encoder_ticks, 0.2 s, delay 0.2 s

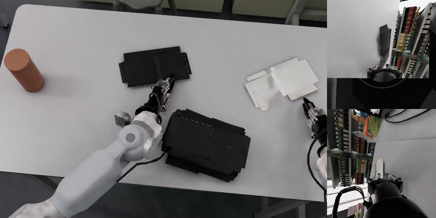R joints -55 42 22 76 127 -21 12, 641 -423 29, 87 28 -42, -36 -24 -90, 24. L joints 39 -76 13 -83 -127 -26 -21, 669 -11 21, 87 -31 -39, 43 9 90, 25. Camera 141 -54 1117, 36 5 -93, 14 -99 0
1423,2529,2300,2912,3498,1810,2190,24,2489,1185,2191,1104,601,1757,1809,25

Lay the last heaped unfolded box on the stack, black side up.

1423,2529,2300,2912,3498,1810,2190,24,2474,1172,2191,1130,600,1762,1813,0
